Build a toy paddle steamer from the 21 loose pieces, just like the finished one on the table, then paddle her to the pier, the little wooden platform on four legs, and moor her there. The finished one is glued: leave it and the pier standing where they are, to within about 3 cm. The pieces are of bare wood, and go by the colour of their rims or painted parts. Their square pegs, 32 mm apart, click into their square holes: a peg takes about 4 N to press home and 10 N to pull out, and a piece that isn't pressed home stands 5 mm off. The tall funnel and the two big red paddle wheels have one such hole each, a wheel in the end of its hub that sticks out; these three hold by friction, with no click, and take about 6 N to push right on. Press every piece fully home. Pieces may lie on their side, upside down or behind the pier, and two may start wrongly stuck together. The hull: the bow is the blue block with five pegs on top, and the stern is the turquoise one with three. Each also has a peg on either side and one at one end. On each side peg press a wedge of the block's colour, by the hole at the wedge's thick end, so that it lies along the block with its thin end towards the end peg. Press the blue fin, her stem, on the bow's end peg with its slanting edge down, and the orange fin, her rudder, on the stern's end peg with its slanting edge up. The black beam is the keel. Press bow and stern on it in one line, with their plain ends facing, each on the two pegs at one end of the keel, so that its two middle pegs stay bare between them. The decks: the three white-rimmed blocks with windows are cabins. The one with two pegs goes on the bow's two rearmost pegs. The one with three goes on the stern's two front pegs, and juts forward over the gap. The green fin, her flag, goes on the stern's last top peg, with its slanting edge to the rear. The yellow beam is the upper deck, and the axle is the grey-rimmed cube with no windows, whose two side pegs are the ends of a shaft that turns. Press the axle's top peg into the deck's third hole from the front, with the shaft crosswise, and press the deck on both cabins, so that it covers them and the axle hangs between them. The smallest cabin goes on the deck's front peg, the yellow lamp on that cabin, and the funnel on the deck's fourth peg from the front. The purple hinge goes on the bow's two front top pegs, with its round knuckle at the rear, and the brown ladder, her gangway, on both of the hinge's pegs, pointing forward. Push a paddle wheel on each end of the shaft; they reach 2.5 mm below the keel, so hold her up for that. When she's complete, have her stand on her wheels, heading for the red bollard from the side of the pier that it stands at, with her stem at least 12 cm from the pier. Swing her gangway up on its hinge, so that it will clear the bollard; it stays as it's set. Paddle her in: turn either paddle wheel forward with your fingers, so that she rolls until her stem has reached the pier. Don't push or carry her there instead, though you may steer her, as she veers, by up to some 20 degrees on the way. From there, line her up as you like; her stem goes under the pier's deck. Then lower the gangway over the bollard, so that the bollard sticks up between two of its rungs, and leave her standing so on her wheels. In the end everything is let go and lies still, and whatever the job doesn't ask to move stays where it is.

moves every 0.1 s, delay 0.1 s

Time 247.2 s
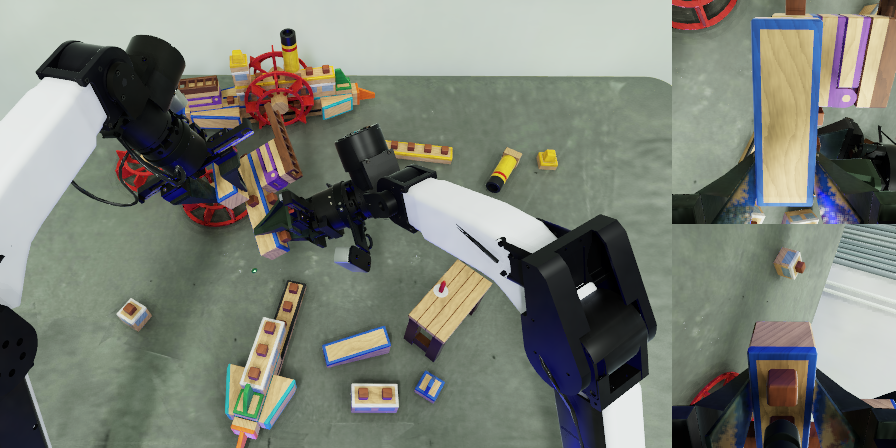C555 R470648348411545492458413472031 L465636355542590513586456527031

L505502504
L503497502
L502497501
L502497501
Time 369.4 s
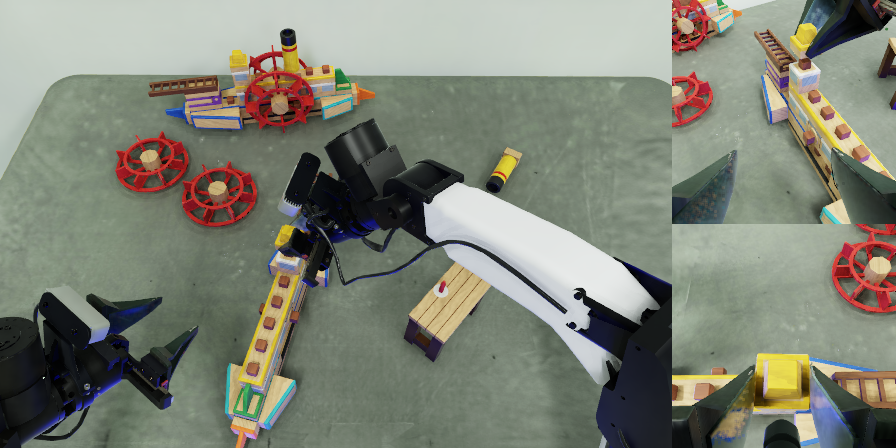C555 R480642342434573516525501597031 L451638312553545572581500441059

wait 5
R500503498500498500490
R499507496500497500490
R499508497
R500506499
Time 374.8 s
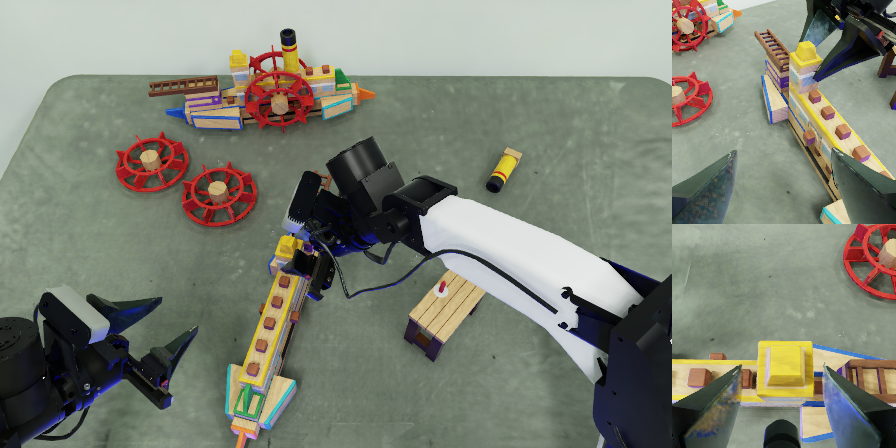C555 R481649340435575514523502597050 L451638312553545572581500441059

R496495502
R496496501
R498498501
R503483500
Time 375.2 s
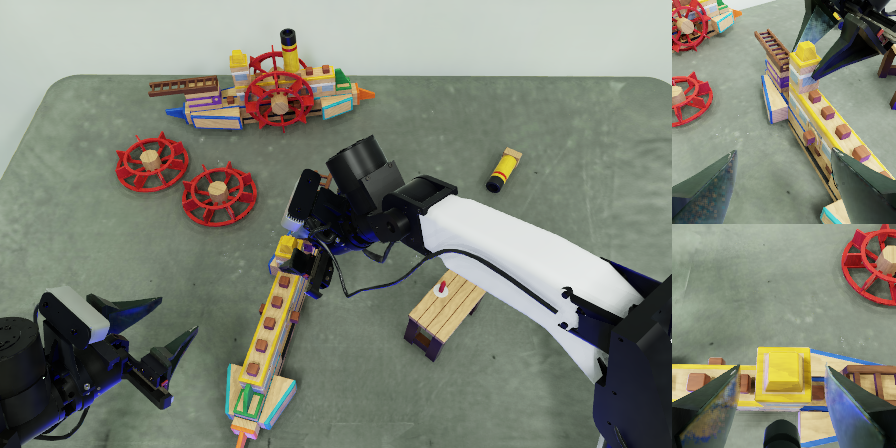C555 R480647341433573515522501598050 L451638312553545572581500441059

R507468499
R513460505500504500500
R517462510499508499500
R526484527496517496500
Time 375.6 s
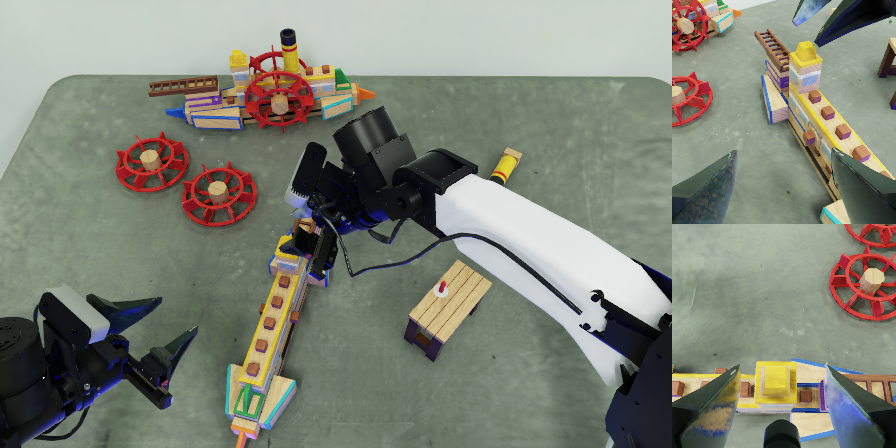C555 R483633343432572518525500597050 L451638312553545572581500441059

R533502541494525494500
R541518552492532493500
R544524554492534494500
R548524553493535495500
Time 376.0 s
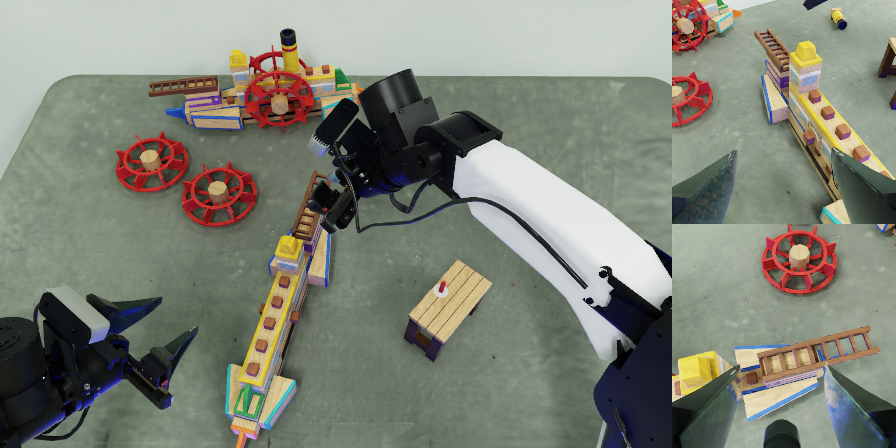C555 R496636361446577534557503582050 L451638312553545572581500441059

R550522551494535496500
R553521549495536497500
R556521546496536497500
R560521543497536497500
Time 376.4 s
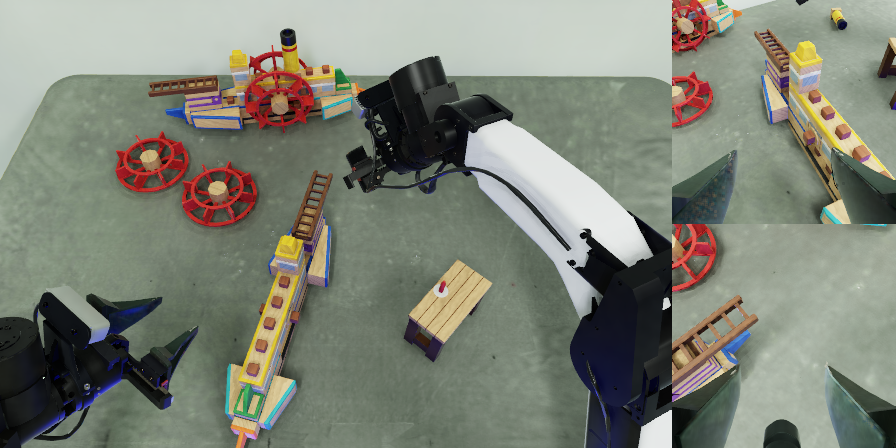C555 R512642377465581546583505555050 L451638312553545572581500441059

R562520540498536498500
R564519536499536498500
R566519533500536498500
R568518529502536498500
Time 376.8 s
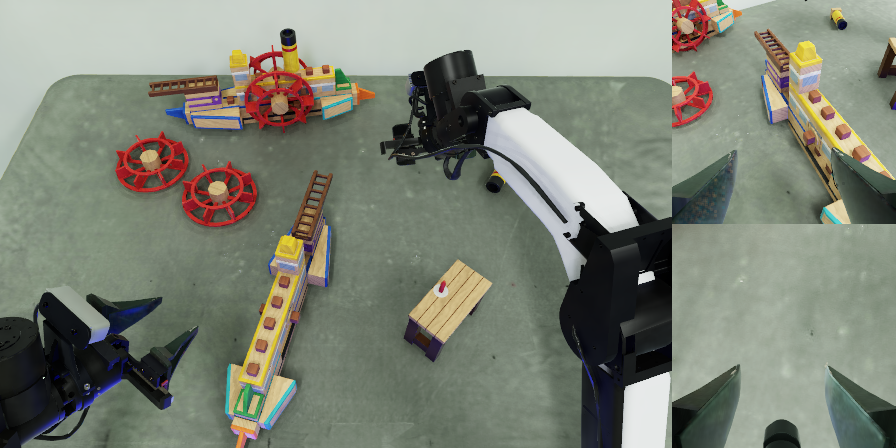C555 R537650393492583555599503509050 L451638312553545572581500441059

R570518526502536498500
R571517522503536498500
R571518517504535498500
R560522511503530497500
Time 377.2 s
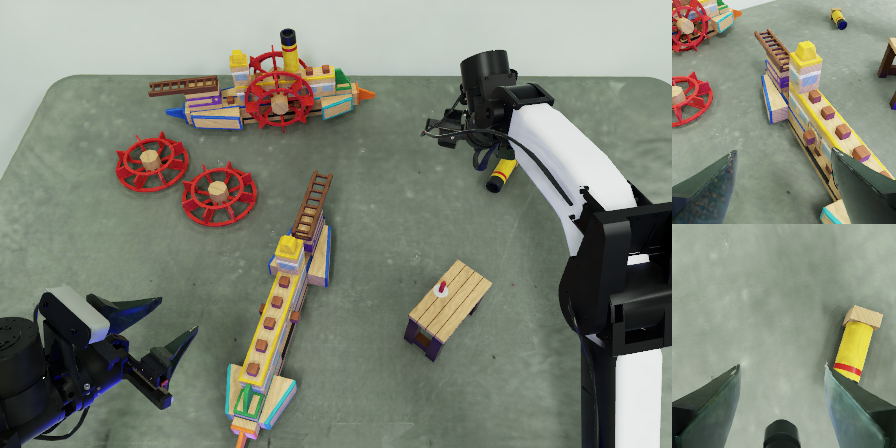C555 R562656402518581556594502467050 L451638312553545572581500441059

R550524508503525497500
R531528505501516498500
R518530503500509498500
R509520502500504498500
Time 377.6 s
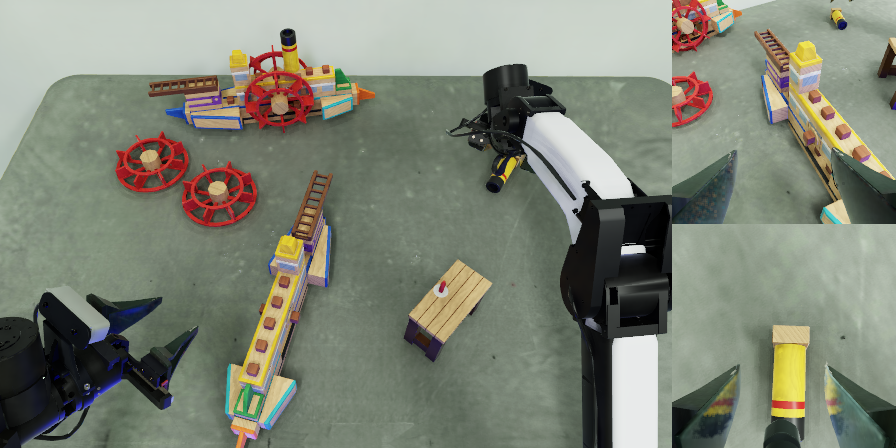C555 R574666405530580552585502448050 L451638312553545572581500441059

R506509500500502498500
R506501500500502498500
R505501500500502498500
R505501499500502498500
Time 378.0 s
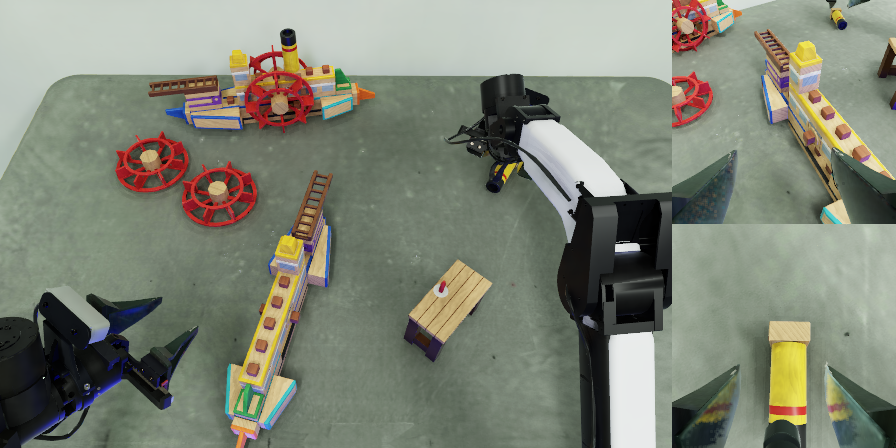C555 R574667405530580553585502448050 L451638312553545572581500441059

R505503498499502498500
R504502499
R503501499
R501502499
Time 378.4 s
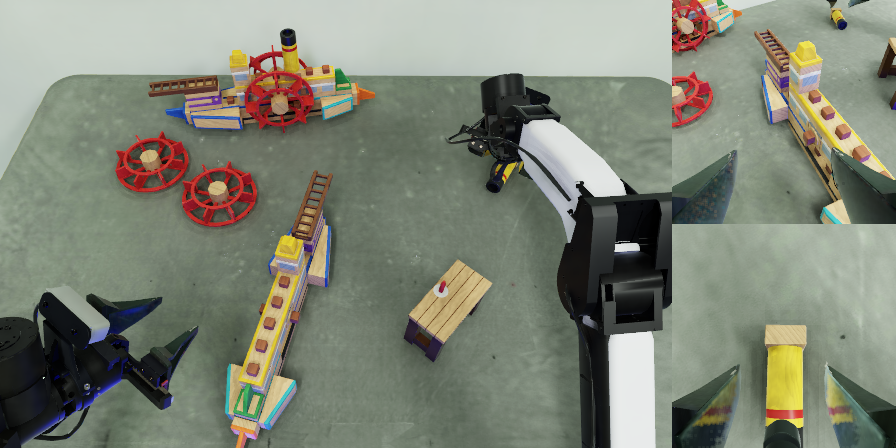C555 R575668405532579552585501447050 L451638312553545572581500441059

R501502499
hold
hold
hold
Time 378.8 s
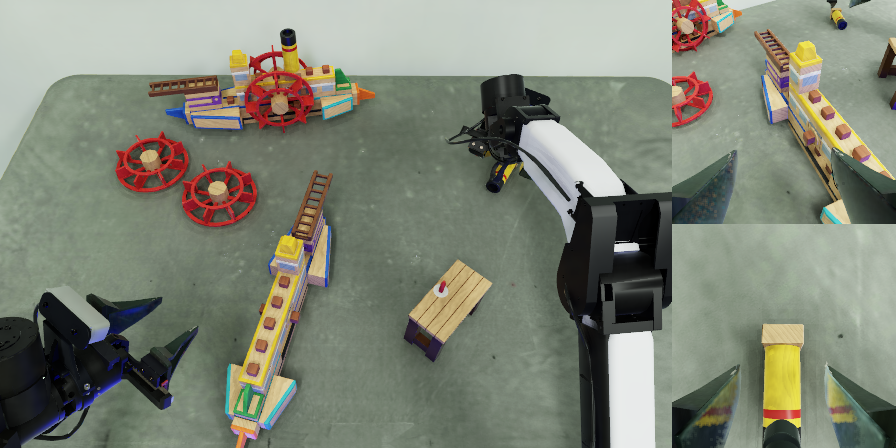C555 R575668405532579552584500446050 L451638312553545572581500441059

R502507504
R505515508500500498500
R505520508
R504520507
R502514507
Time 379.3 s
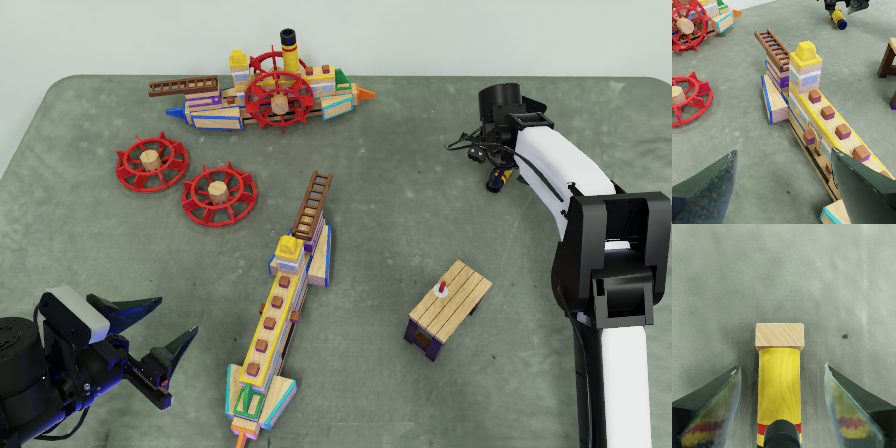C555 R577674406534579550584499445050 L451638312553545572581500441059

R501511505
R501505503501499500460
R500500503501499500460
R500499503501499500463
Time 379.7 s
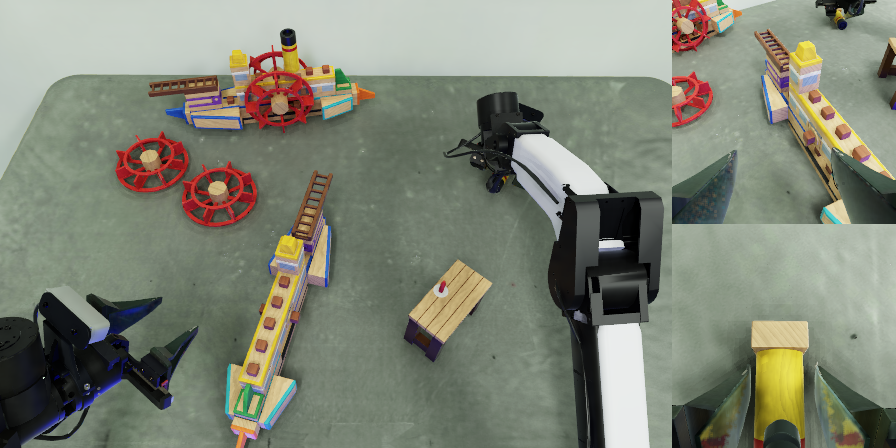C555 R578678407534579551584499445028 L451638312553545572581500441059

R499499502500499500473
R499499502500499500473
R499499501500499500473
hold
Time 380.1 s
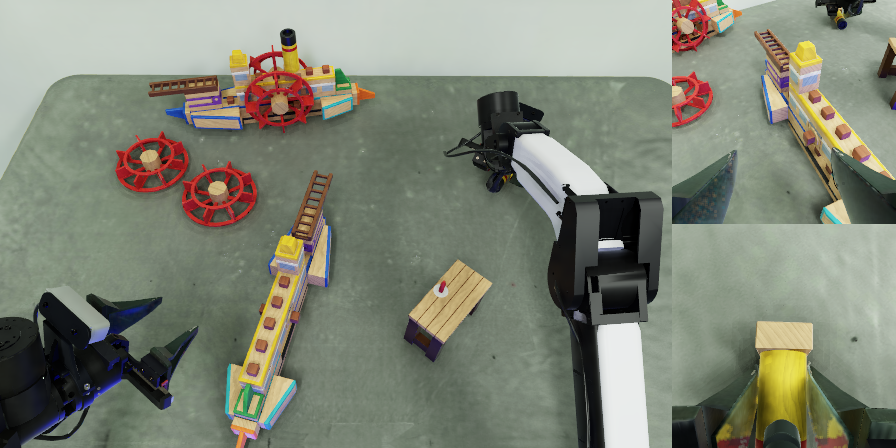C555 R578678408534579551584499446028 L451638312553545572581500441059

hold
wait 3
R499482498 L488499505500496499500
R499464494 L476499510501492499500
R499443493503500501490 L465498511501488499500
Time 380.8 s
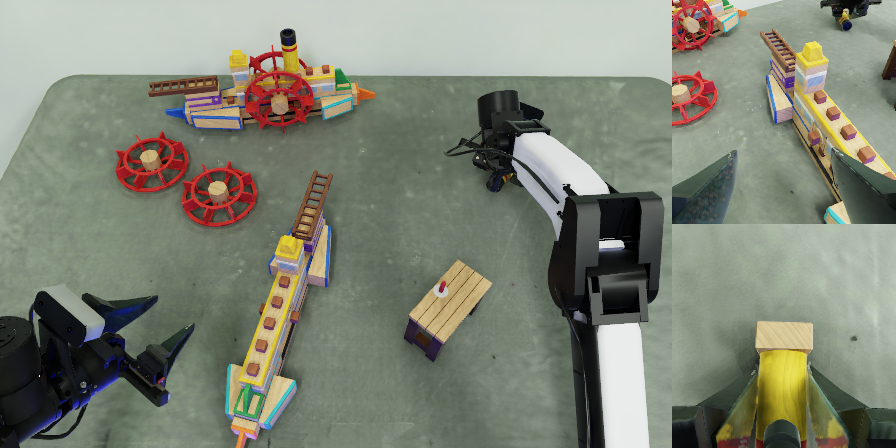C555 R578674407534580550584498446028 L447638314549544575584499446059

R498431494506500501490 L460497510502487499500
R488436493508501505490 L455496507502486498500
R478445491508503508490 L453495505503486498500
R457461489508504517490 L457495501504488499500
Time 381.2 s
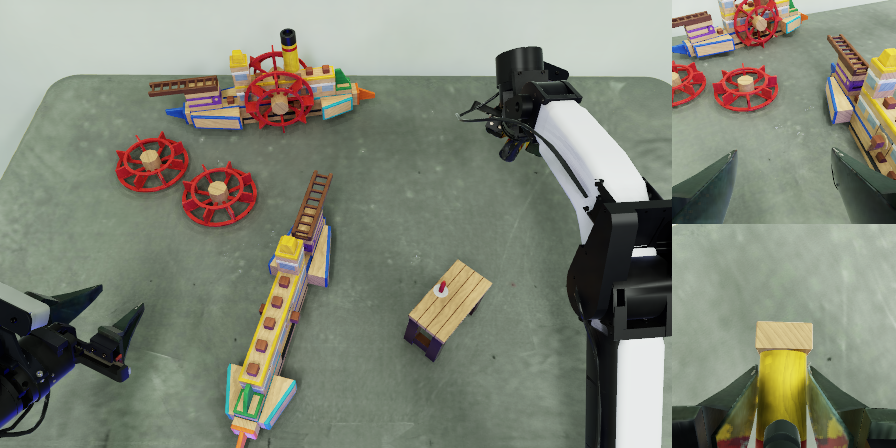C555 R575650405531576558583508445028 L429637318532541585594498465059

R441472486509505524490 L461494498504489500500
R431479482509507529490 L469495496503491500500
R430481481508508531490 L475496496503493499500
R431480478506509533490 L487497497502497499500
